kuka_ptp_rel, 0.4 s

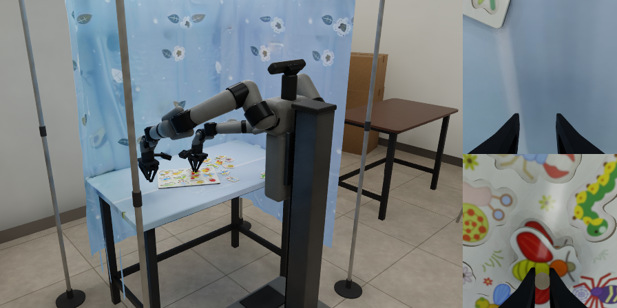R joints -38 -4 -49 -66 -41 35 -78, 511 86 41, -3 17 -99, 98 19 0, 11. L joints -47 59 -53 -81 -15 5 -69, 476 362 82, 0 0 -100, -100 9 0, 28. Camera -1060 1173 820, 72 -61 -34, -65 -76 0

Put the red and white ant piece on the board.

R: PTP_REL {A1 1.51, A2 -1.47, A3 0.21, A4 1.37, A5 -0.67, A6 3.25, A7 2.39}
R: GRIP(4.7)
L: GRIP(29.0)
